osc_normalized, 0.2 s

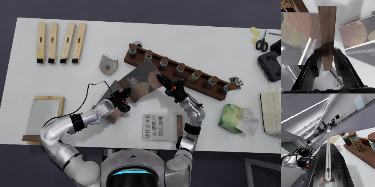R 362 -113 206, 69 72 12, 61 -49 -62, 6. L 325 21 94, 56 -53 -64, -24 63 -74, 23. Camera 155 2 849, 20 -5 -98, -2 -100 5

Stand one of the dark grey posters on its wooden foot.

[-0.001, 0.001, 0.008, 0.003, -0.009, -0.001, 1.00, -0.001, 0.003, -0.006, 0.004, 0.001, 0.010, -0.10]
